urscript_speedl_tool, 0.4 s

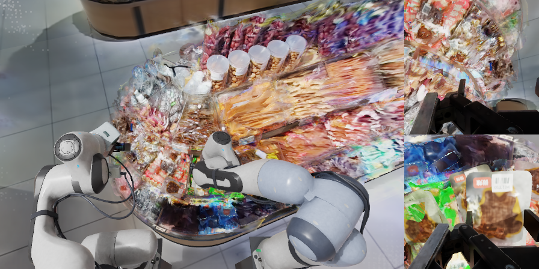R 4 1070 435, -22 97 -5, -97 -21 11, 66. L -336 822 457, -2 87 49, -100 -1 -2, 88. Camera 2120, 1 85 53, 100 -1 0

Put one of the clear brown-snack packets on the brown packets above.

speedl(in_tool([0.000, 0.001, 0.001, 0.00, 0.01, 0.00]), a=5) # right
rq_move(62) # right
speedl(in_tool([0.000, 0.000, 0.000, 0.00, 0.00, 0.00]), a=5) # left
rq_move(0) # left
